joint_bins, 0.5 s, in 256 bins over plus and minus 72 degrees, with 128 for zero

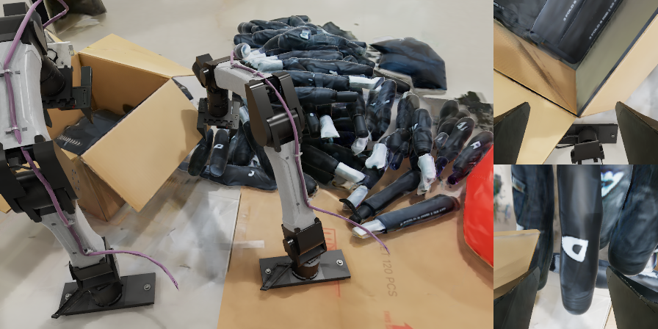R joints 23 120 105 -58 6 32, 411 -57 103, 31 1 -95, -16 -98 -6, 68. L joints 12 85 111 -88 6 10, 271 273 312, 48 -1 -88, 0 -100 2, 87. Camera -421 -35 802, 71 -9 -70, -13 -99 0

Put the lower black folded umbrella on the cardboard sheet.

128 128 118 139 128 127 197 128 128 128 128 128 128 255
